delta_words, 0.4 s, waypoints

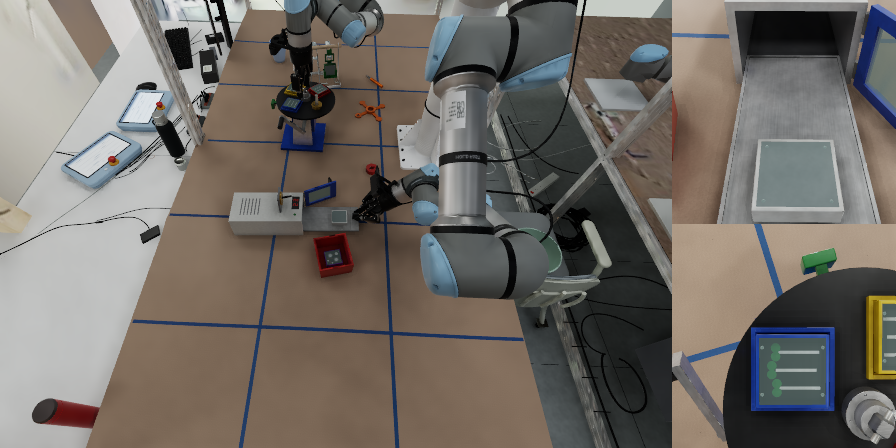R -108 766 1090, 0 100 0, 32 0 95, 67. L 92 1008 709, -71 71 0, 0 0 100, 26. Camera 1048, 1 83 55, 100 -1 0

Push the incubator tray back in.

R right 0 open 1 L left 3 down 1 near 1 close 26
